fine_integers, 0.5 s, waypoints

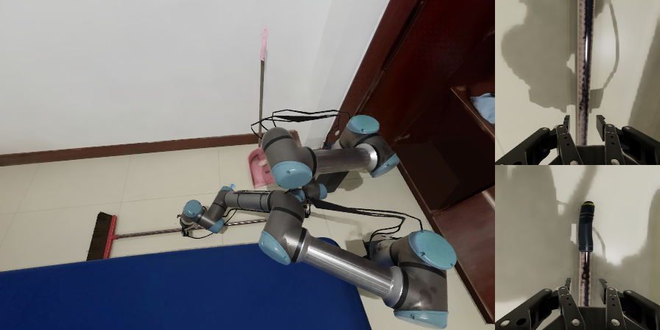R 297 -83 40, 2 -5 -100, 1 100 -5, 49. L 862 -90 49, 36 -4 -93, 1 100 -4, 48. Camera 564 330 1266, -7 -54 -84, -99 13 0
29744,-8310,3992,94,31195,-722,4858,86243,-8975,4895,16,27764,-619,4775

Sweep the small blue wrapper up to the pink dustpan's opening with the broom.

29851,-8310,2029,94,31182,-718,4821,86140,-8906,2490,-11,27788,-602,4760
